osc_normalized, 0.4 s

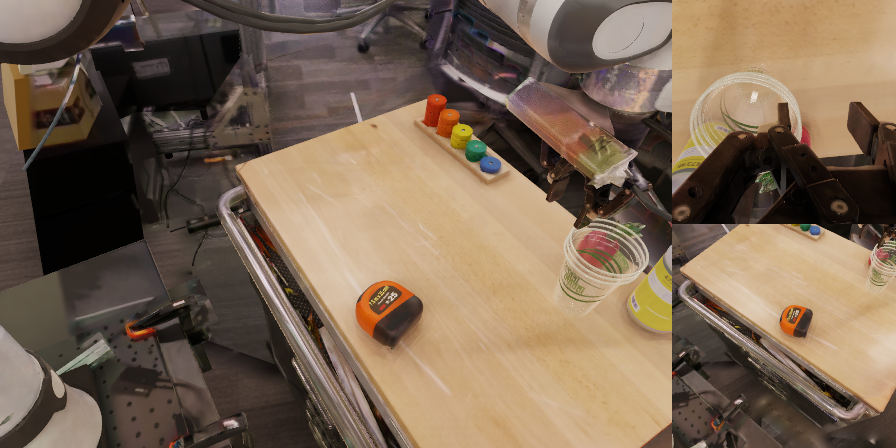R 694 -119 158, 3 -2 -100, 6 100 -2, 47. Camera 234 -357 595, 31 59 -74, 89 -46 0

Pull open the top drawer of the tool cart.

[-0.198, 0.220, -0.060, -0.043, -0.033, -0.088, -0.09]
